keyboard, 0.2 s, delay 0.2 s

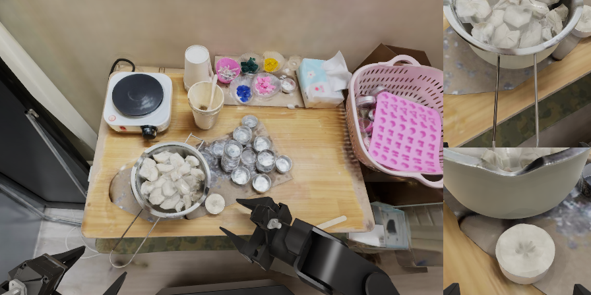R 57 469 60, -74 50 45, 52 0 85, 58. L -136 365 -20, 33 70 63, 88 1 -47, 64. Camera 511, 7 92 39, 100 -7 0

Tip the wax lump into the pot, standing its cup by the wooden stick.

R> a3 f4 w4
